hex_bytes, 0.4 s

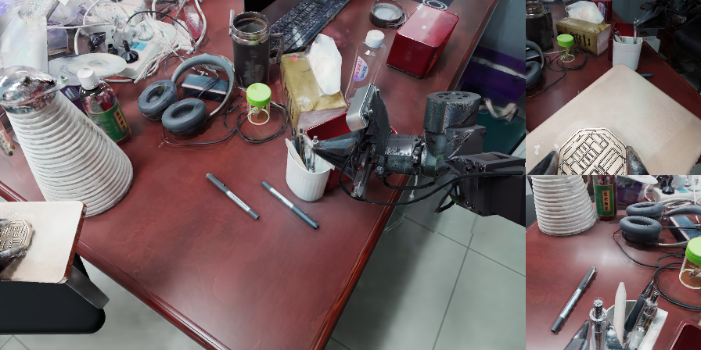R 92 443 348, -88 32 35, 39 9 92, 9. L -279 366 163, 75 28 60, 63 -1 -78, 41. Camera 587, 0 83 56, 100 0 0

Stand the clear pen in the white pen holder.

8047FF7FF7EC8227F89E1800800800800800800FFF
